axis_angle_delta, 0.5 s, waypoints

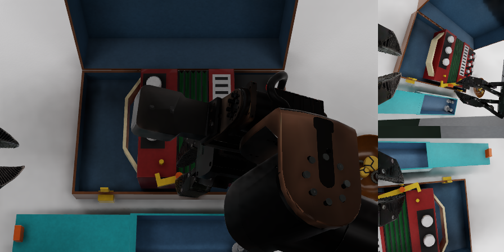R 376 23 115, 4 39 -92, 100 -7 1, 19. L 380 248 154, 24 -70 -68, -95 -32 0, 29. Camera 159 0 861, 36 2 -93, 3 -100 -1

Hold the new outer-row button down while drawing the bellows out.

right position: -0.1 0.0 0.1; rotation: 0.59 0.69 -0.41 0.3; gripper: 1.6
left position: 0.1 -0.2 0.1; gripper: 2.8
